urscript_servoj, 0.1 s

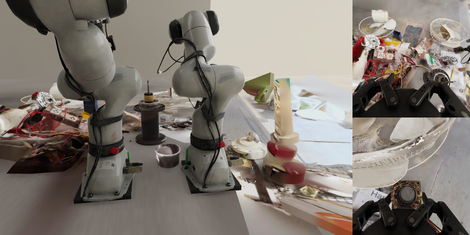R joints 7 40 -22 -107 57 155 -68, 674 -355 26, 35 6 -93, 16 -99 0, 89. L joints 4 -64 8 -159 3 123 6, 348 238 403, 49 -2 -87, 3 -100 3, 89. Camera -756 40 447, 95 -13 -29, -14 -99 0
servoj([0.1175, 0.6973, -0.3916, -1.8753, 0.9874, 2.7039, -1.1904]) # right
rq_move(1) # right
servoj([0.0627, -1.1229, 0.1389, -2.7711, 0.0437, 2.1509, 0.1006]) # left
rq_move(2) # left

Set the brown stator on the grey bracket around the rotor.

servoj([0.1141, 0.7026, -0.3845, -1.8721, 1.0101, 2.7172, -1.2119]) # right
rq_move(0) # right
